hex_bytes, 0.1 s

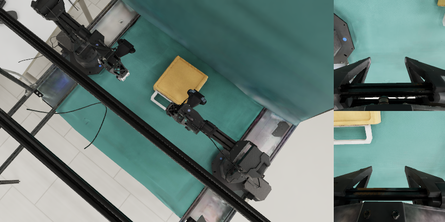R 67 1337 248, -2 100 1, 79 2 -61, 65. L -239 1330 476, 0 100 -1, 77 -1 -64, 65. Camera 1509, 0 98 21, 100 0 0

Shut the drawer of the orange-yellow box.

80080080080080080000E800800800800800800022
